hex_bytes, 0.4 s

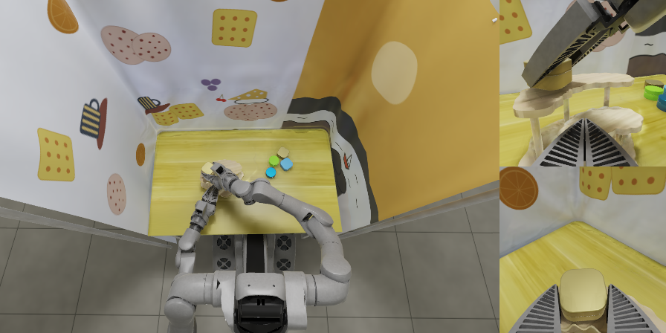R -200 1250 443, -57 64 52, 68 0 74, 68. L -170 1320 381, 33 26 91, 94 0 -34, 0. Camera 1398, 0 94 34, 100 0 0

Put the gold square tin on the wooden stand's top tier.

7BF80481C800800800857800800800800800800FFF
